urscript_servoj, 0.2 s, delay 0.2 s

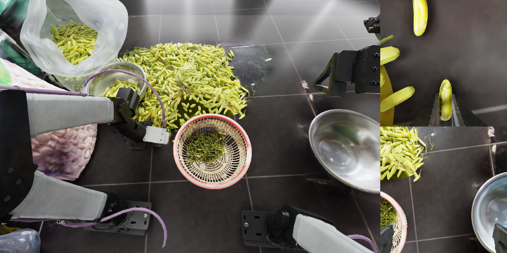R joints -14 74 90 -79 -7 -12, 272 -276 317, 48 1 -88, 0 -100 -1, 90. L joints -2 96 41 -36 21 91, 231 163 15, -3 -36 -93, -100 5 1, 10. Camera 48 -2 562, 43 6 -90, 7 -100 -4
servoj([-0.2396, 1.2835, 1.5677, -1.3744, -0.1218, -0.2056]) # right
rq_move(0) # right
servoj([-0.0314, 1.6808, 0.7136, -0.6249, 0.3748, 1.5894]) # left
rq_move(225) # left

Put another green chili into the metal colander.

servoj([0.1136, 1.5389, 0.7685, -0.8147, 0.3752, 1.5648]) # left
rq_move(231) # left
